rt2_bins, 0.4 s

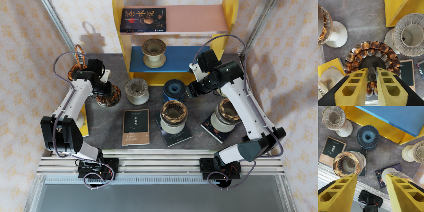R 271 -174 282, 35 16 -92, 43 -90 0, 56. L 343 273 167, 37 -3 -93, -8 -100 1, 15. Camera -177 -13 949, 48 1 -87, 0 -100 -1

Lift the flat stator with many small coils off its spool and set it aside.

0 128 128 128 128 128 128 101 130 136 95 128 128 133 255
